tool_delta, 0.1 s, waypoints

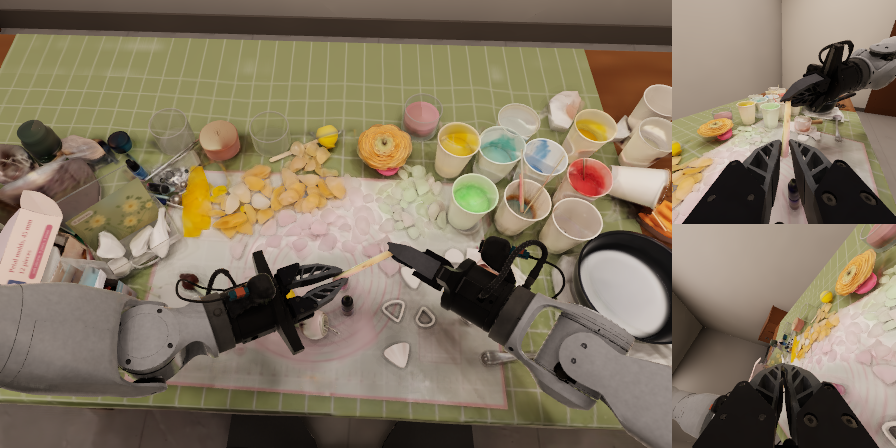R 82 578 236, -77 20 61, 37 91 17, 1. L 0 608 208, 89 21 41, 42 0 -91, 8. Camera 748, 0 90 44, 100 0 0

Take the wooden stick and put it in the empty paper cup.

R500500500500500499499 L500500500500500500516
